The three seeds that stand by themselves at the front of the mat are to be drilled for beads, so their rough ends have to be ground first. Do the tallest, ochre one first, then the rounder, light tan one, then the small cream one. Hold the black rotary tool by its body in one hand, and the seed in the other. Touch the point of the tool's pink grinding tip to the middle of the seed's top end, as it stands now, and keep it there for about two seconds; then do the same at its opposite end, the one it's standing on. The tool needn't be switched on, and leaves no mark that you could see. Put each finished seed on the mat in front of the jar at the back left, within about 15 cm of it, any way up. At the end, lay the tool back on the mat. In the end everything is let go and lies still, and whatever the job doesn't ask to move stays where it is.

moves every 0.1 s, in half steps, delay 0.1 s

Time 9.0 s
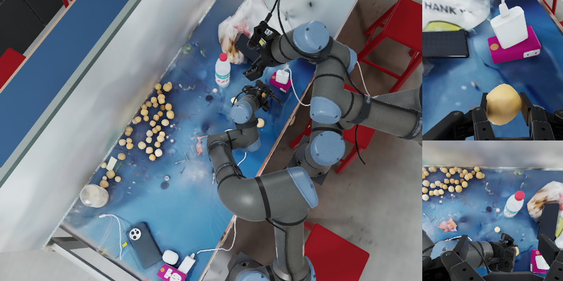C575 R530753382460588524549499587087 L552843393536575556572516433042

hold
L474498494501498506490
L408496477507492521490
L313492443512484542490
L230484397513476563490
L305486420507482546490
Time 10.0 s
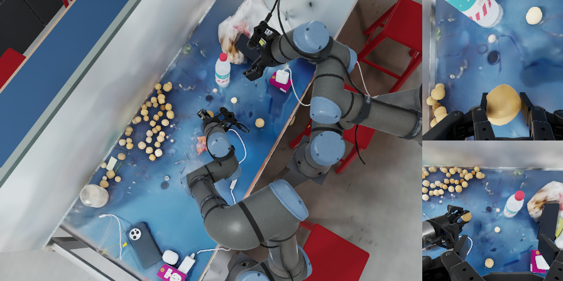C575 R530753382460588524549499587087 L493838367486576563565555448042

L317454273478468561490
L341460294480472552490
L384458302478472545490
L409458298475472541490
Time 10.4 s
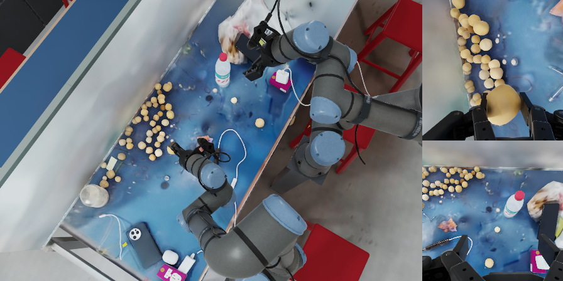C575 R530753382460588524549499587087 L459830329447570548550572452042

L408450257468466545490
L454468345478478526490
L483484432490490511490
L496496483
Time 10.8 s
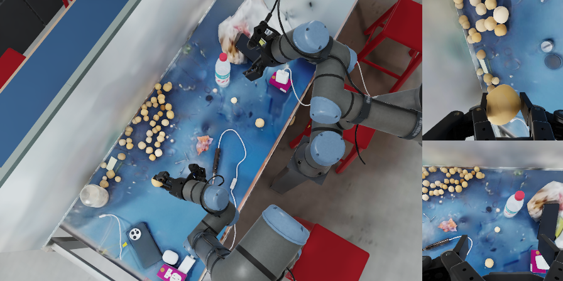C575 R530753382460588524549499587087 L445823294426561527542574448042

hold
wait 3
R498502499
R491510496500494498500
R479524491499486494500
